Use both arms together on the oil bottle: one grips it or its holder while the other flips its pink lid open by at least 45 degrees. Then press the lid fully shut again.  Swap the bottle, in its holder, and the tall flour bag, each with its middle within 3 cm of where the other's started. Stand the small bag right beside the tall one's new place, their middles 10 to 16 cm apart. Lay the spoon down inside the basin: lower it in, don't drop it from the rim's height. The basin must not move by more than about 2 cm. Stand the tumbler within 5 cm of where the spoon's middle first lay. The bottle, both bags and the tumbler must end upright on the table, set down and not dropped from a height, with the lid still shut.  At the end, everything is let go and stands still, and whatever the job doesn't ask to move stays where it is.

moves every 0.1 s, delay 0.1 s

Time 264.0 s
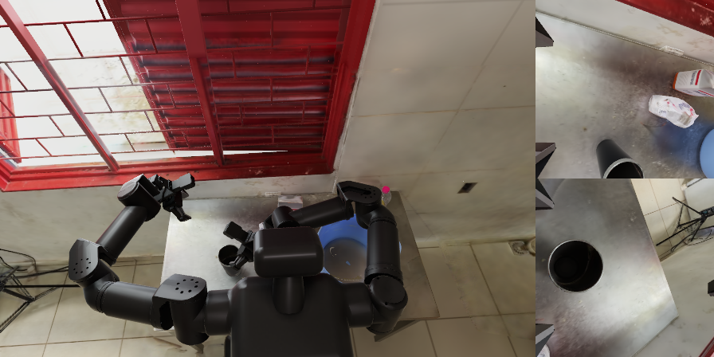C556 R465791359447582522538500592107e573722366 L419784401541591509522499402095e381720313

hold
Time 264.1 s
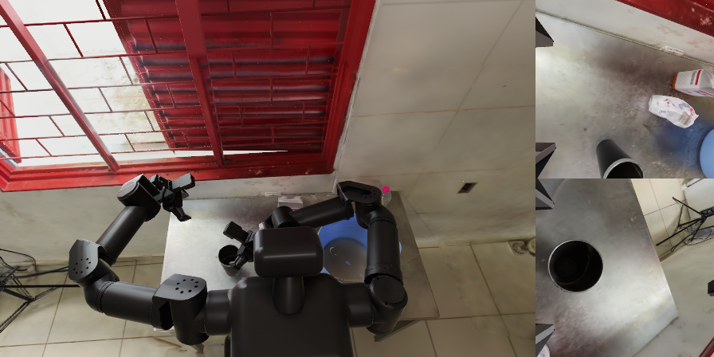C556 R465791359447582522538500592107e573722366 L419784401541591509522499402095e381720313

done
